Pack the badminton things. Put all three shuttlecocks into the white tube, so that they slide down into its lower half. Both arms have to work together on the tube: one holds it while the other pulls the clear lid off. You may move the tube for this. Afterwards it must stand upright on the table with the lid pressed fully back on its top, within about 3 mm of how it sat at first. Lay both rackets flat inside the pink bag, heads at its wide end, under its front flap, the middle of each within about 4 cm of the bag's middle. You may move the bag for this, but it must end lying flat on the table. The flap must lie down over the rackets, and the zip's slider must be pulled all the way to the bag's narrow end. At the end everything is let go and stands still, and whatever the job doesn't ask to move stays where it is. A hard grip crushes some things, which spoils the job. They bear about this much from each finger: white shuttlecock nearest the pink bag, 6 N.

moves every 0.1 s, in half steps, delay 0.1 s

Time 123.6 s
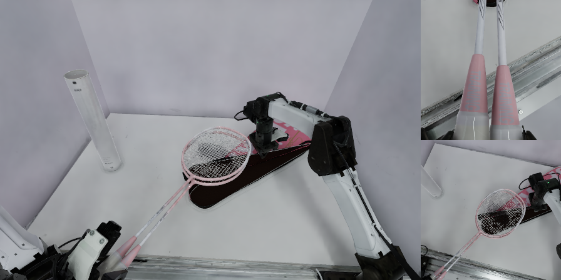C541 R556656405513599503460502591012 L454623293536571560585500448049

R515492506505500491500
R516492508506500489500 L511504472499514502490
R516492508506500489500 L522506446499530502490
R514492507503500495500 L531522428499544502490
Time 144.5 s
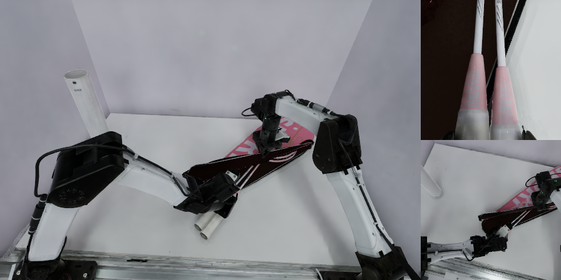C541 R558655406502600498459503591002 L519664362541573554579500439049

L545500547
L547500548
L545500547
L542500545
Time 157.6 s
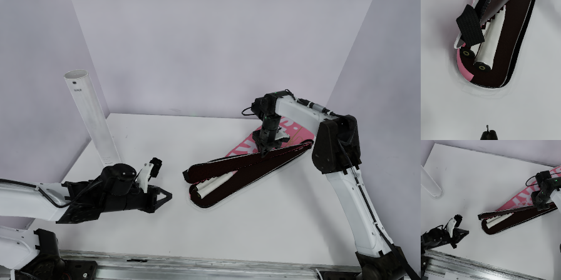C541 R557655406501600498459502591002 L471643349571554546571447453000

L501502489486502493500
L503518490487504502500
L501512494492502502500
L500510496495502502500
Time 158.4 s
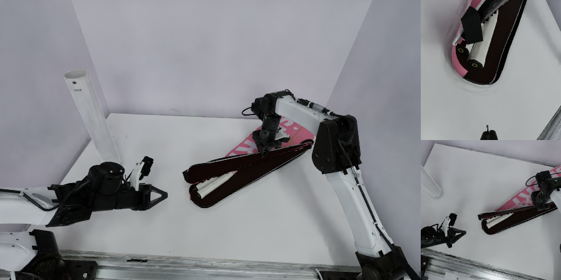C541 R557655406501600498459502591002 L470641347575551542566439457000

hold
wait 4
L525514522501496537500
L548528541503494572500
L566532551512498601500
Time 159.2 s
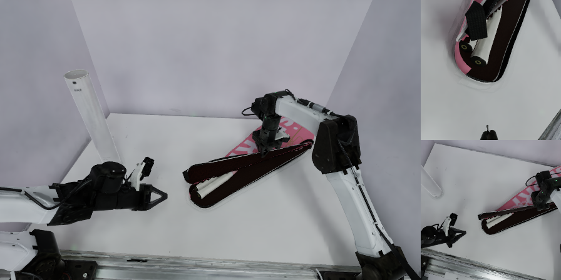C541 R557655406501600498459502591002 L471642348571557541570442459000

L563538540520504617500
L527542521530510627500
L509534514535514630500
L498524504542522631500
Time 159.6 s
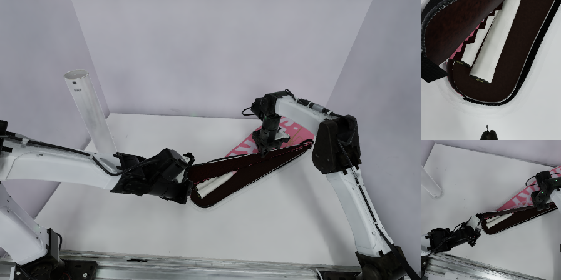C541 R557655406501600498459502591002 L489647354534583544587490452000

L494510499546530631500
L491500500550536624500
L490492506551538618500
L474502527542532592500
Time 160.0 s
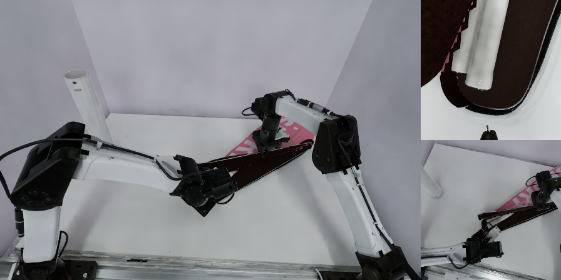C541 R557655406501600498459502591002 L496652353497582557569543442000

L464508547533524570500
L459506551523514546500
L468498551519508528500
L476502546515506519500
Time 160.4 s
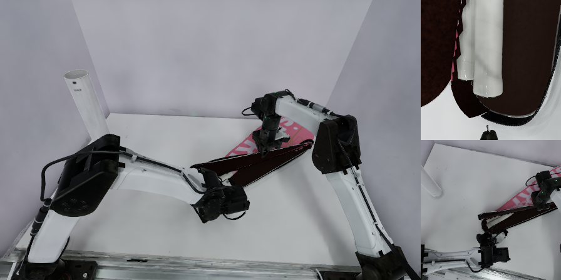C541 R557655406501600498459502591002 L493655356484575564552562441000

L481506540511506513500
L485506528510506512500
L486504518510504512500
L489498512510504512500
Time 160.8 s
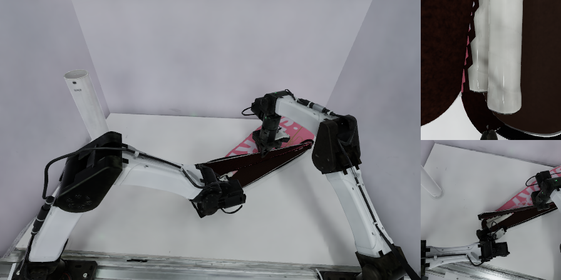C541 R557655406501600498459502591002 L492656361483573566550564441000

L491498509510504512500
L489496508508504511500
L489496508509502509500
L490496506507502508500
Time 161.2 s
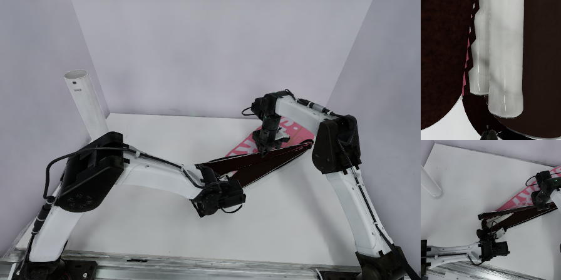C541 R557655406501600498459502591002 L492656362482572567548566442000

L491498504505502507500
L495500502504502505500
hold
hold
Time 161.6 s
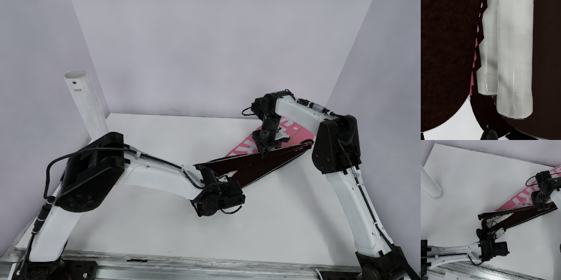C541 R557655406501600498459502591002 L490656363481570569546569443000

hold
L504500497
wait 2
L499510506
L496520516
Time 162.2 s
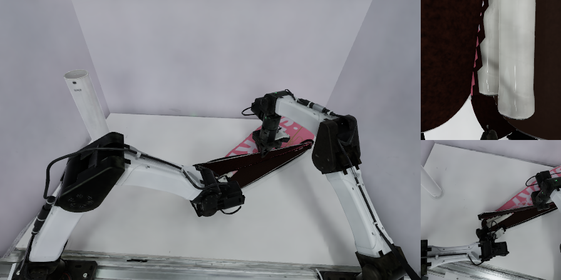C541 R557655406501600498459502591002 L490656363481569569546569444000

L494528524
L492532532
L491532538
L494532537
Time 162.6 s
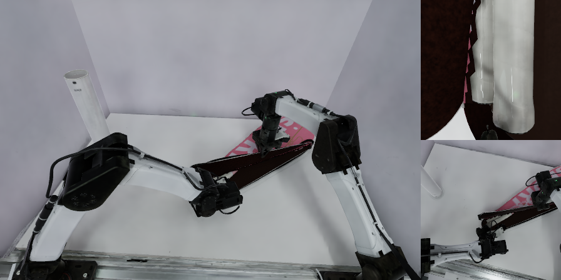C541 R557655406501600498459502591002 L489660365481569569545569443000

L504522531
L511512526
L518504521
L525498520
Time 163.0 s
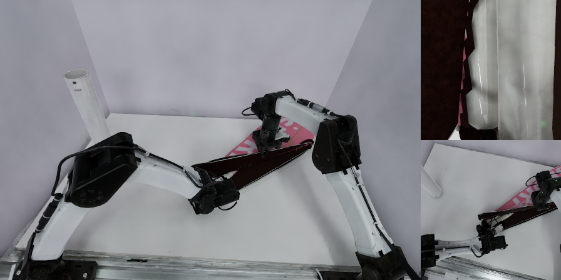C541 R557655406501600498459502591002 L488664369480569570544570444000

L532494512
L534494504498498495500
L537492499498498492500
L538492493498498490500
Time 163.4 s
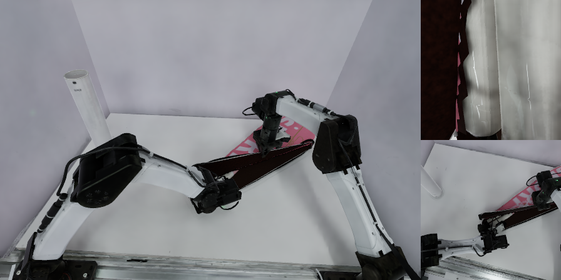C541 R558655406501600498459502591002 L489664370478569569542571443000

L539492491500498487500
L542492488501498485500
L547492484501498485500
L549492481501500485500
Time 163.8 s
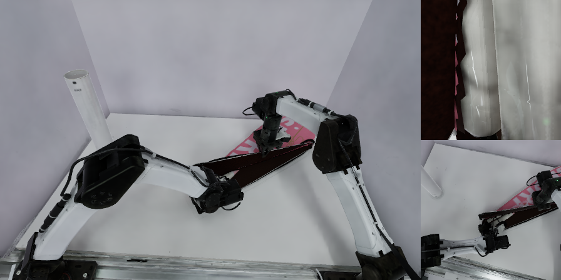C541 R558655406501600498459502591002 L490664369476568569541571443000

L549492481499498484500
L546492481499498484500
L541492486499498484500
L541492488499498484500
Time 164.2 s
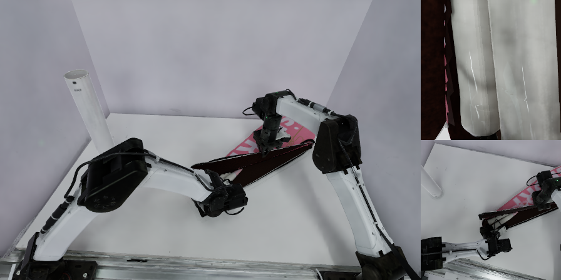C541 R558655406501600498459502591002 L492664367476568569540572443000

L541492486499498484500
L541492486499498484500
L540492489499498484500
L536492492499500484500
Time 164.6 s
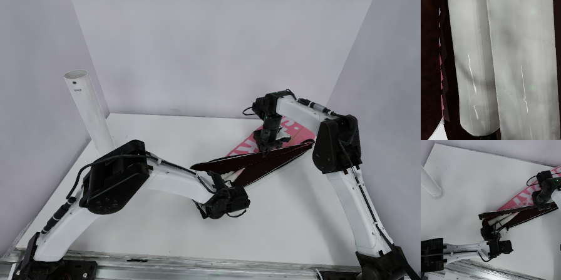C541 R558655406501600498459502591002 L493664366476568569541572443000

L534492495499500484500
L533492497499498484500
L533492497499498484500
L533492497499498484500
L530492500501500485500
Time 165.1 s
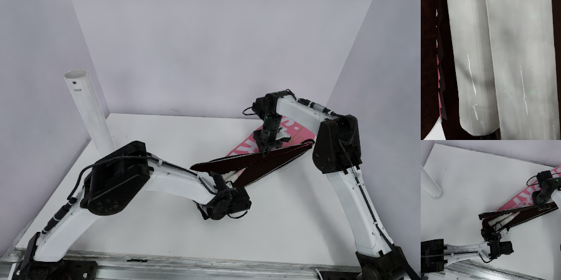C541 R558655406501600498459502591002 L494664364476569568541571443000

L526492502502500488500
L521492507504500488500
L520492509504500488500
R496500498 L516494508505500491500
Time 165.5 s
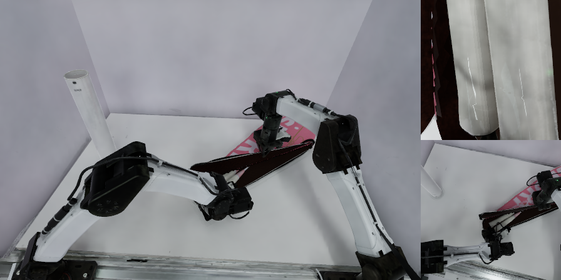C541 R559655407501600498460502591002 L496664364477570567543569442000

R495500497 L513494509504500493500
R493500496 L511494508504500493500
R493500496 L510494507503500495500
R494500494 L508494506
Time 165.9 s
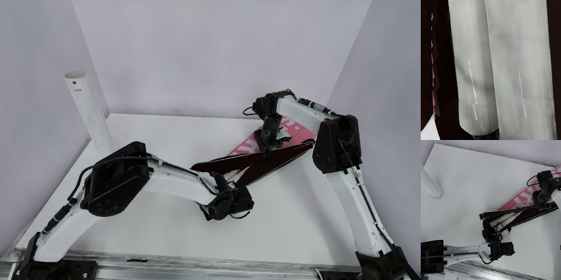C541 R559655407503600499460502592002 L497664364479571568544569442000

R494500494 L505494507
R494500494 L505494507
R494500494 L505494507
R494500494 L505494507
R494500494 L505494507
R494500494 L505494507
R494500494 L505494507
R494500494 L505494507
R494500494 L505494507
R494500494 L496488500
R496500495 L487482495
R496500495 L489466499
R496500495 L493450505
R496500495 L505450521
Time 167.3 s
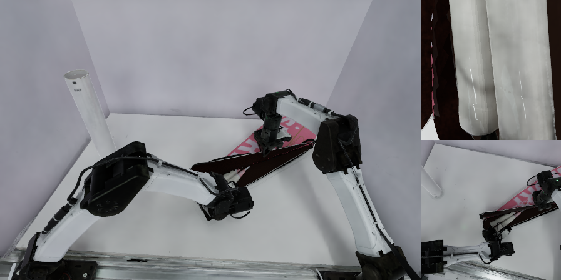C541 R559655407503600499460502592001 L497664364479571568545568442000

R496500495 L515450535
R496500495 L518452534
R494500494 L518470534506500497500
R491498491 L499496531507500504500
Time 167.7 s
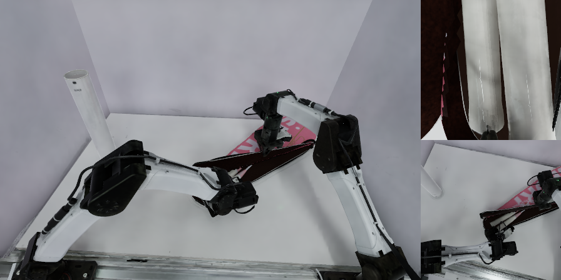C541 R559656407502600499460502592002 L504658366485572568550565443000

R503494504 L451534510498500526500
R514494512 L434552497492500536500
R516496517 L424550489491500538500
R514494516 L418546484490500540500
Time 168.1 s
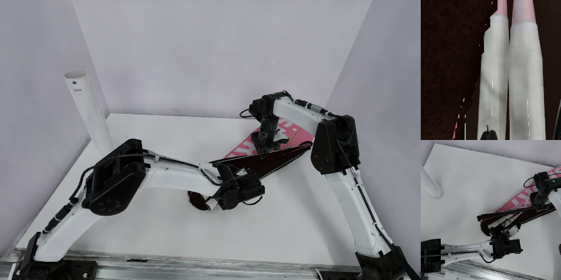C541 R556656404502600497459504591002 L510657369493569572557562446000

R509496514 L411540480490500540500
R509494514 L408536476492500541500
R509496514 L409530475490500540500
R507496513 L415520473492500536500
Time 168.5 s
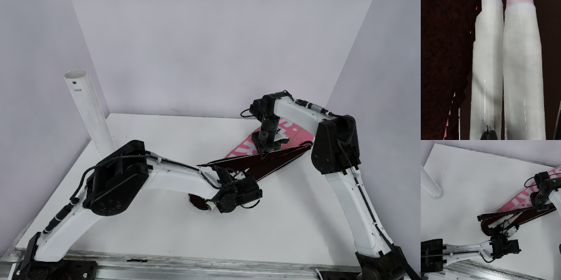C541 R557656405501600496459504591002 L507661368491570571555563445000

R502496508 L421512478493500535500
R500498504 L424506480494500533500
R500498504 L428502482494498533500
R498500504 L428502482492498532500
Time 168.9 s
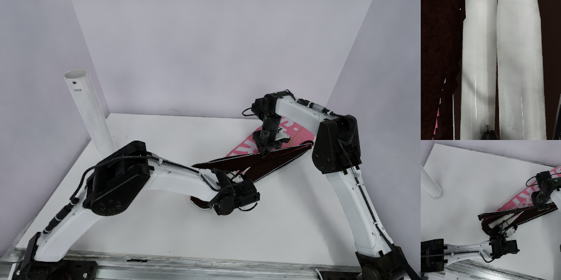C541 R558655405501600497459503591002 L506662368490570571554564445000

R500500504 L428502482492498532500
R500498504 L428502482492500532500
R500498504 L430500483493500530500
R500498504 L439496486494500528500
R500500504 L456492490495500522500
R503500504 L467496494495500518500
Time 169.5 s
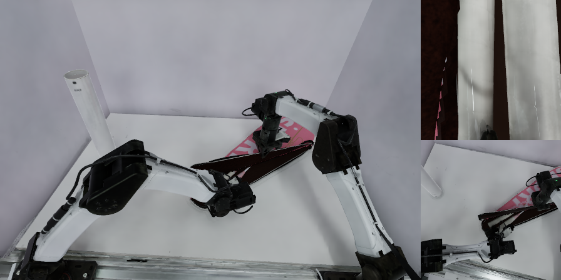C541 R558655406501600497459503591002 L501662367485570570550566444000

L472500492496500516500
L479502493496500512500
L487502495498500508500
L494502499
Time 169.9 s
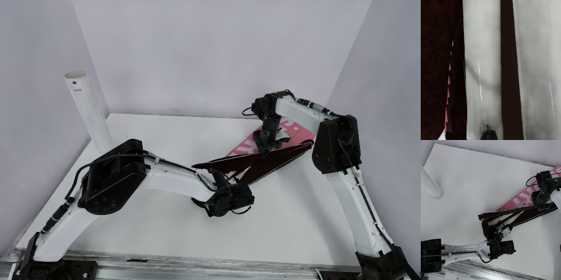C541 R558655406501600498459503591002 L498662366481570569547568444000

hold
hold
hold
L504502500
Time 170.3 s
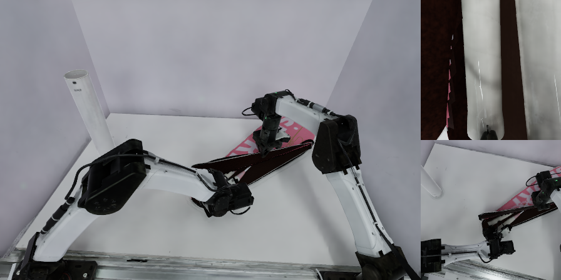C541 R558655406501600498459503591002 L497662366480570569546569443000

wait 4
L507484490
L514466482
L535464464
L558466449
L568486441
L560520439499500506500
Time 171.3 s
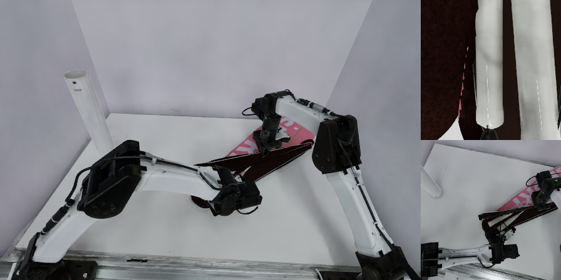C541 R558655406501600498459503591002 L504653362484570570549567444000

L528560456496498516500
L506578476496496516500
L487568500497496514500
L483552511498496508500
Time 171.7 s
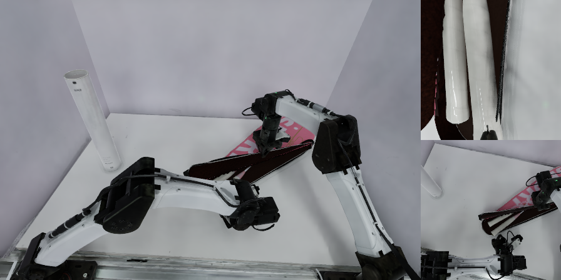C541 R558655406501600498459503591002 L512659355483570570546568443000

L480534521
L472532528
L475526525
L480514525
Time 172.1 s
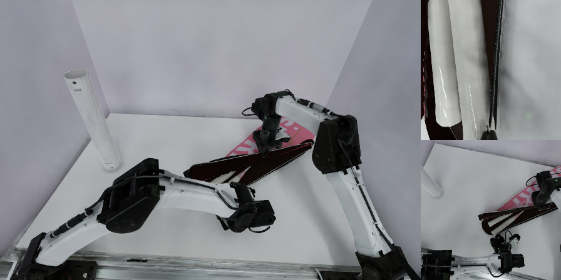C541 R558655406501600498459503591002 L509662356480570569545569444000

L488502523
L489498521
L492492519
L493490521
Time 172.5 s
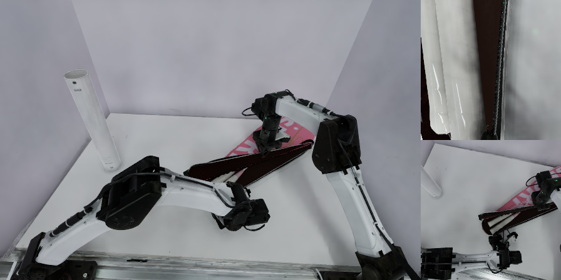C541 R558655406501600498459503591002 L506665358479570569545569444000

L491490522
L488492523
L488492523
L490492519
